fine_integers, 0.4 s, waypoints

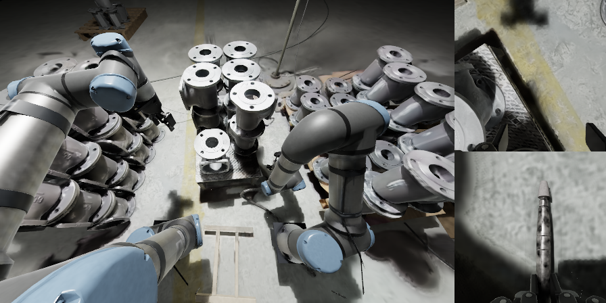R 424 -328 27, 16 -4 -99, -25 -97 0, 16. L 453 293 500, -1 0 -100, 40 92 0, 79. Camera 82 -1 962, 47 2 -88, 2 -100 -1
42351,-32773,2664,30850,-3996,2618,1591,45272,29275,49986,-6415,-30642,-19,7941

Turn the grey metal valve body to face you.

42467,-32774,2220,30852,-4004,2661,1,45269,29262,49983,-6421,-30641,-33,7929
